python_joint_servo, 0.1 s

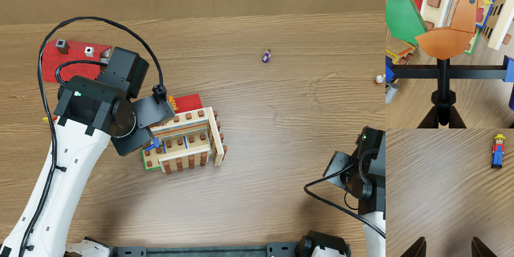R joints -15 50 47 -62 5 13, 188 -316 173, 37 -20 -91, -49 -87 0, 33. L joints -21 87 96 -90 -2 41, 261 155 260, 16 -3 -99, -87 -47 -13, 8. Camera 34 36 906, 34 -1 -94, -3 -100 0
right.servo_j([-0.257, 0.867, 0.818, -1.090, 0.084, 0.222])
right.gripper.move(0.033)
left.servo_j([-0.364, 1.524, 1.681, -1.570, -0.031, 0.714])
left.gripper.move(0.008)

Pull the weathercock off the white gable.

left.servo_j([-0.519, 1.598, 1.791, -1.560, -0.065, 0.952])
left.gripper.move(0.000)
